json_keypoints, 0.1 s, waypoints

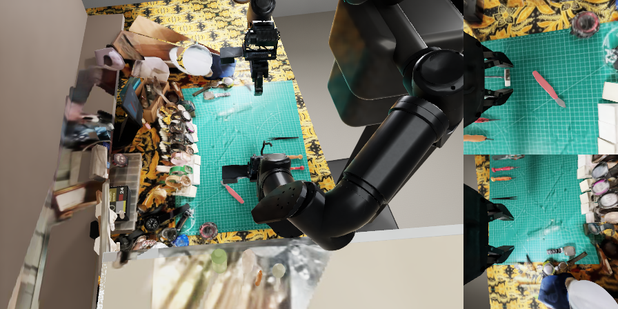R 190 -258 120, 0 0 -100, -12 -99 0, 60. L 245 111 16, 0 0 -100, -17 -99 0, 51. Camera 430 585 1040, -9 -53 -84, -98 18 0
{"right": {"points": [190.1, -258.0, 240.4, 194.9, -218.1, 120.5, 185.5, -297.1, 120.3]}, "left": {"points": [244.7, 111.2, 136.4, 239.3, 76.1, 16.4, 251.1, 146.0, 16.4]}}

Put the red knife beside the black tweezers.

{"right": {"points": [189.3, -256.8, 239.7, 193.8, -217.8, 119.5, 184.4, -297.3, 120.0]}, "left": {"points": [247.0, 112.3, 148.5, 242.9, 85.1, 28.7, 252.1, 138.2, 28.4]}}
